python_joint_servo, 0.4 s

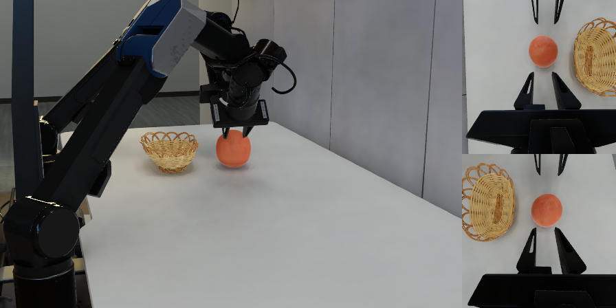R joints 36 136 -111 29 34 -38, 379 60 83, 9 73 -68, 100 -9 3, 36. L joints -4 137 -122 76 -45 92, 398 185 87, -4 -70 -72, -99 10 -4, 37. Camera 24 -1204 349, 26 94 -23, 96 -26 0
right.servo_j([0.634, 2.370, -1.939, 0.505, 0.589, -0.661])
right.gripper.move(0.036)
left.servo_j([-0.068, 2.383, -2.138, 1.323, -0.790, 1.612])
left.gripper.move(0.037)

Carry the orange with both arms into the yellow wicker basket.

right.servo_j([0.623, 2.371, -1.828, 0.381, 0.590, -0.662])
left.servo_j([-0.081, 2.375, -1.995, 1.179, -0.791, 1.598])
left.gripper.move(0.036)
